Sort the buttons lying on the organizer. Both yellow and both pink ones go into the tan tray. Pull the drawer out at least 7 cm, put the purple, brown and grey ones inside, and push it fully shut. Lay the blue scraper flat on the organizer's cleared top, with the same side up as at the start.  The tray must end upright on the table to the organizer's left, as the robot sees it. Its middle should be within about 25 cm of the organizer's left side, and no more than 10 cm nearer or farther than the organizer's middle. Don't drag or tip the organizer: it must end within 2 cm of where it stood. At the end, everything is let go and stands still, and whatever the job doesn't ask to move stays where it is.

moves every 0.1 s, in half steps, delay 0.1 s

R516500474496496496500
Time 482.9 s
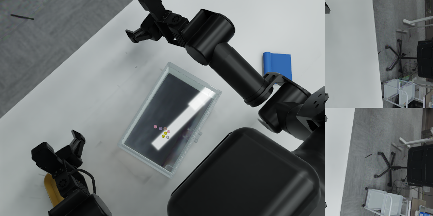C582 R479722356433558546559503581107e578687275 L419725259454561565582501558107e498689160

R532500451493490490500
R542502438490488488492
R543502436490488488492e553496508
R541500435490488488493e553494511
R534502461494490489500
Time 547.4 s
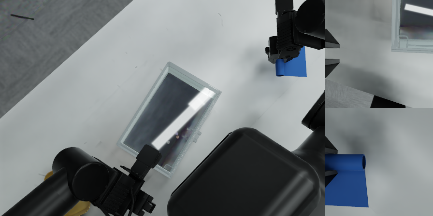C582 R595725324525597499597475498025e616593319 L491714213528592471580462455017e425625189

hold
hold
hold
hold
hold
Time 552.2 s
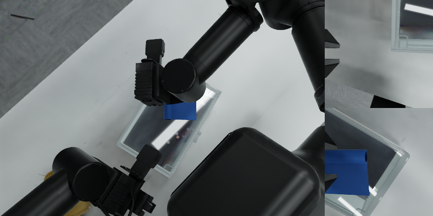C582 R508719292526597499597474498038e564639325 L491714213528592471580461455017e425625190

R546462548
R540476537e550462514
R534480528e539464511
R519486521
R516490515
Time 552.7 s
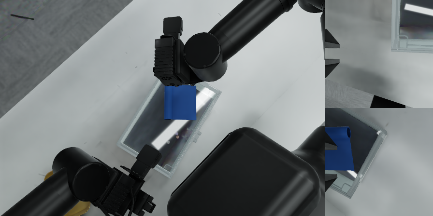C582 R518711302525597499597475498038e578630329 L491714213528592471580461455017e425625190

R517492514
R516492515
R513492512
R513492509
R513494509
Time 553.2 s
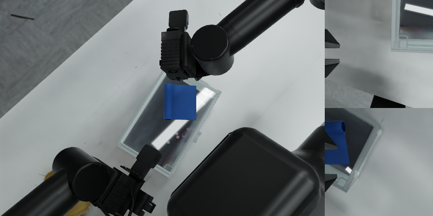C582 R522709305525597499597475498038e582628330 L491714213528592471580461455017e425625190

R513494509e511482502
R510494510e511480502
R506494508
R503498503
hold
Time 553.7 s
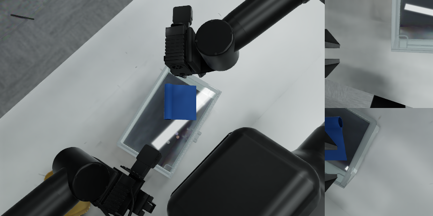C582 R524708307525597499597475498038e585625330 L491714213528592471580461455017e425625190

hold
hold
hold
hold
hold
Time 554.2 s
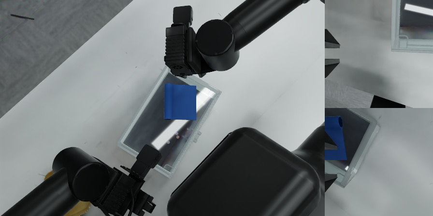C582 R524708307525597499597475498038e585625330 L491714213528592471580461455017e425625190

hold
hold
hold
hold
hold
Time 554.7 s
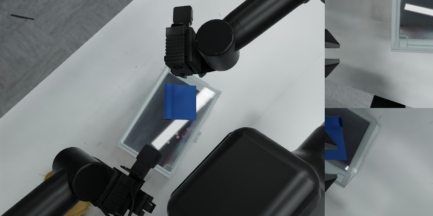C582 R524708307525597499597475498038e585625330 L491714213528592471580461455017e425625190

hold
hold
hold
hold
hold
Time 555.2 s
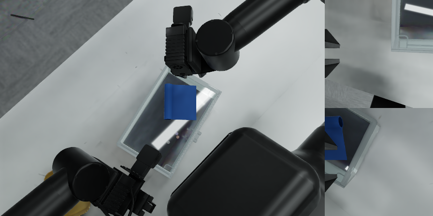C582 R524708307525597499597475498038e585625330 L491714213528592471580461455017e425625190

done
